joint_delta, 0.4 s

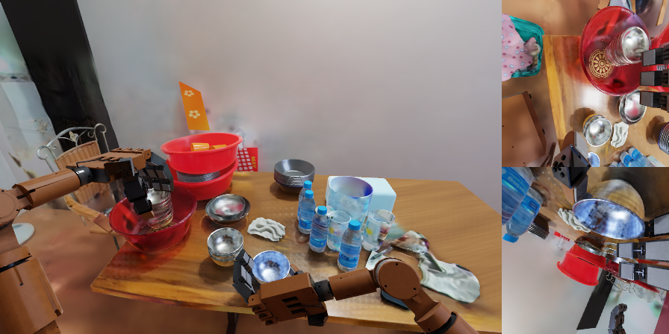R joints 137 -74 -129 -85 -91 -67 36, 574 -69 65, 99 -16 -3, -15 -88 -44, 78, tips -128 -41 142, -194 -140 123, -155 -160 129, -131 -185 116. L joints -121 -95 -117 119 -33 -80 -150, 607 297 275, -28 -12 -95, 82 49 -31, 115, tips -131 40 142, -207 171 112, -182 200 109, -154 225 98. Torso joints 477. Base. Camera 76 -1 657, 89 2 -45, 1 -100 -2

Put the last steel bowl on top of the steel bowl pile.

R557470506492482478574499t499500500i500500500m500500500 L500500500500500500500499t500500500i500500500m500500499r500500500 B500500500
